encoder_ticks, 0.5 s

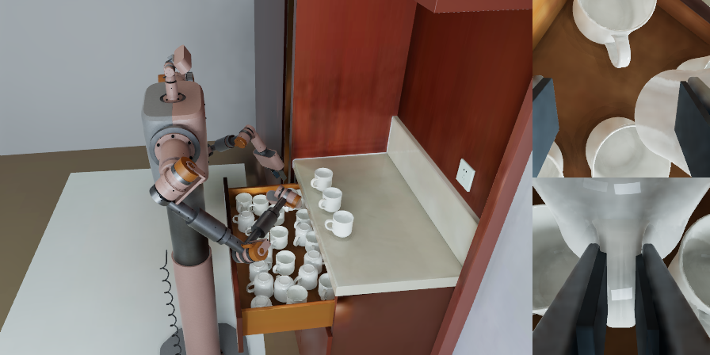R joints 134 -89 -144 -71 51 57 -20, 441 87 152, 24 64 -73, 93 -38 -2, 9. L joints -92 -91 141 -123 21 104 -75, 431 222 213, 48 0 -88, 49 -83 26, 44. Camera 111 -1554 1440, 12 82 -56, 99 -14 0
3575,1038,404,1241,2628,2699,1816,9,1000,1016,3649,654,2292,3237,1189,44

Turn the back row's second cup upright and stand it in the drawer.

3583,1000,475,1273,2664,2817,1926,0,962,998,3636,660,2231,3288,1128,43
